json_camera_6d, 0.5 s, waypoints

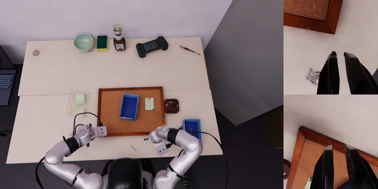R 70 235 1037, 5 29 96, -89 44 -9, 15. L -269 233 1053, -2 37 93, 24 90 -35, 10. Camera 1130, 1 -35 -94
{"right": {"position": [0.070, 0.235, 1.037], "rotation": [0.449, 0.849, -0.279, -0.892, 0.442, -0.091], "gripper": 0.015}, "left": {"position": [-0.269, 0.233, 1.053], "rotation": [0.970, -0.220, 0.103, 0.243, 0.904, -0.351], "gripper": 0.010}}

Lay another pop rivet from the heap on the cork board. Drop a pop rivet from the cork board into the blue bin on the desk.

{"right": {"position": [-0.052, 0.272, 1.041], "rotation": [0.726, 0.646, -0.237, -0.688, 0.679, -0.257], "gripper": 0.016}, "left": {"position": [-0.378, 0.211, 1.059], "rotation": [0.713, -0.651, 0.261, 0.701, 0.663, -0.261], "gripper": 0.009}}
